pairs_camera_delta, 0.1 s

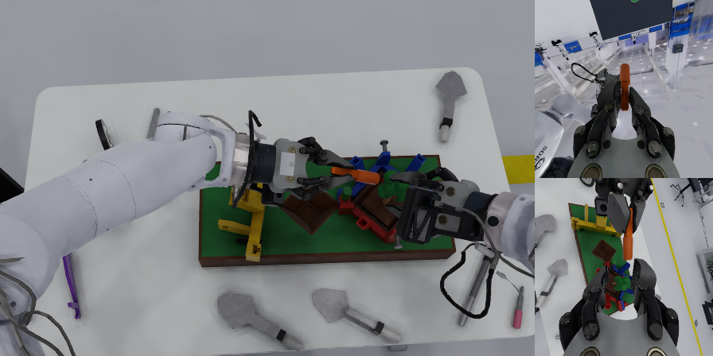R 189 23 780, -72 -24 66, 22 -97 -11, 36. L 117 -7 788, 98 12 16, 9 -98 18, 12. Camera 1019, 0 -39 -92

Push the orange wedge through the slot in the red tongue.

R: position x=+26 y=+13 z=+9 rotation rx=-5.7 ry=-6.1 rz=-3.4 grip=+1 | L: position x=+19 y=+24 z=+3 rotation rx=+7.0 ry=+0.0 rz=+2.2 grip=-12
